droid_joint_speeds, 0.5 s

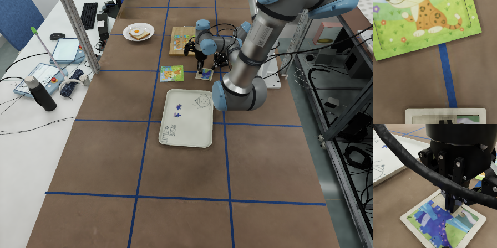R joints -5 -66 89 -36 46 46, 247 -23 18, 64 42 -64, 55 -84 0, 0. L joints -19 -135 -85 -94 -103 -67, 329 10 16, 0 0 -100, -20 -98 0, 7. Camera 375 1115 984, 3 -59 -81, -100 -3 -1

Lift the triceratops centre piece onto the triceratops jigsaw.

[0.00, 0.00, 0.00, 0.00, 0.00, 0.00, 1.00, -0.01, 0.00, -0.07, 0.07, -0.01, 0.01, 1.00]
